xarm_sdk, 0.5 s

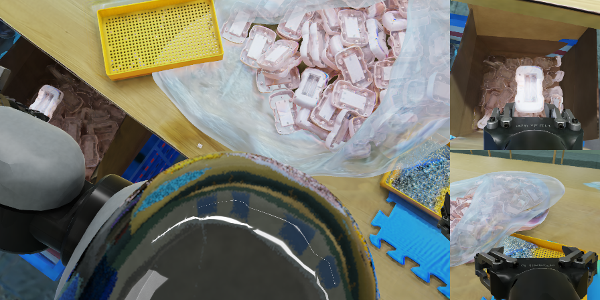R 296 -343 153, 78 20 -59, 24 -97 -1, 102. L 111 527 -106, 23 -1 -97, 0 -100 1, 52. Camera 40 13 1030, 16 8 -98, 44 -90 0
right.set_servo_cartesian([295.8, -343.2, 153.4, -179.2, -53.9, 13.2])
right.set_gripper_position(850)
left.set_servo_cartesian([111.1, 526.7, -106.3, 179.3, -13.3, 0.4])
left.set_gripper_position(432)

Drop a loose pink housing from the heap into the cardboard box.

left.set_servo_cartesian([104.9, 537.8, -157.6, 179.9, -12.8, 0.2])
left.set_gripper_position(127)
